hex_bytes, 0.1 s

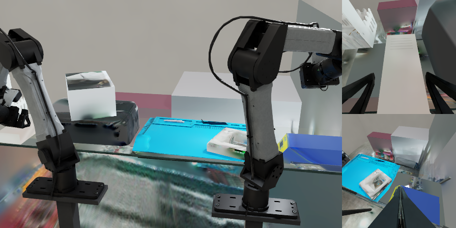R 395 321 1093, -14 51 85, 99 0 16, 0. L -555 520 1272, 14 63 76, 98 3 -21, 97. Camera 580, 0 36 93, 100 0 0

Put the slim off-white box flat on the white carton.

800800800800800800FFF7F5800807800800800000
